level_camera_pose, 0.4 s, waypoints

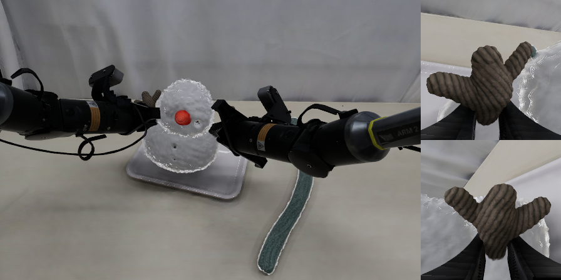R 29 372 447, -58 46 68, 57 82 -7, 17. L -103 367 481, 63 47 62, 77 -47 -42, 16. Camera 498, 2 66 75, 100 -3 0
R507593362442546568557582493017 L474592370563547562577453458016

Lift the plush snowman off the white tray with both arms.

R502590334419545537554582519000 L469589329530546583588453494000
